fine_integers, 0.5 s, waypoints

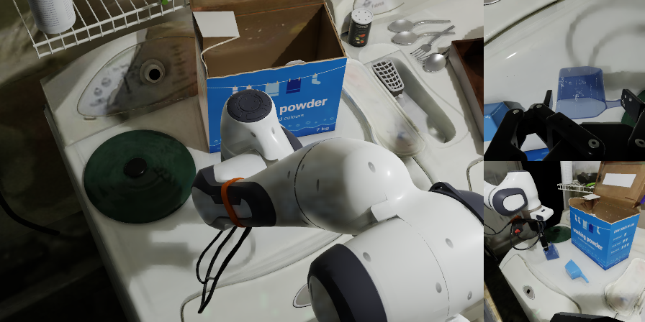R 439 -11 82, 10 -3 -99, 42 91 2, 87. Camera -171 280 1193, 52 -24 -82, -43 -90 0
43859,-1137,8187,6471,29672,-51,8747

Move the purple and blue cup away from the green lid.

44429,-1325,2890,6423,29773,-192,8748
